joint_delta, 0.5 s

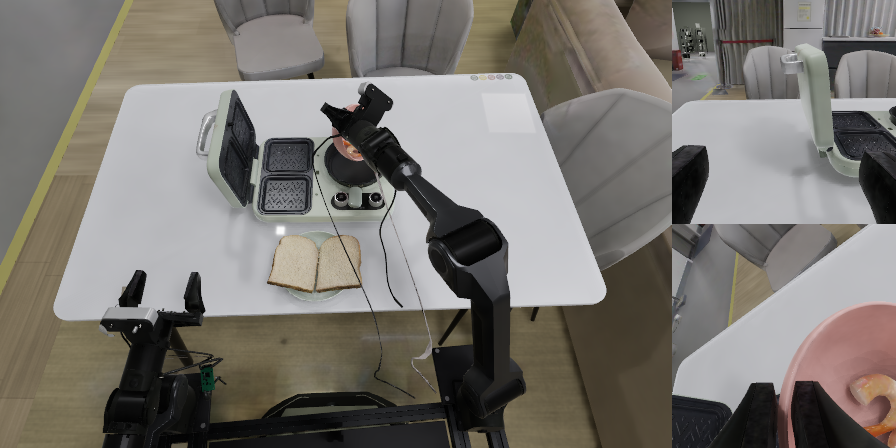R joints 27 119 -103 -17 13 66, 567 -36 217, 83 33 -44, -6 -74 -67, 6. L joints -1 -1 3 6 3 -5, 184 286 198, 100 -4 -1, -4 -100 -3, 83. Camera -109 -33 884, 51 1 -86, -1 -100 -2

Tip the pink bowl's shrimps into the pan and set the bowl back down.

R462489654490188700494
